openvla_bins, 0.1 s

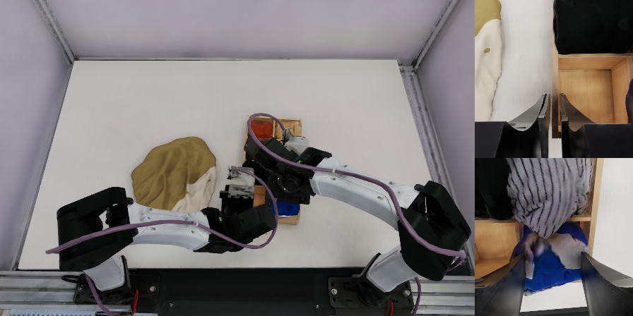R 121 97 952, 4 10 99, 99 10 -5, 50. L 5 103 962, 9 -54 84, 100 8 -6, 6. Camera 947, 0 -50 -87

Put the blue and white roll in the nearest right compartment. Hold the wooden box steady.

128 128 128 128 128 128 26 128 128 128 128 128 128 0
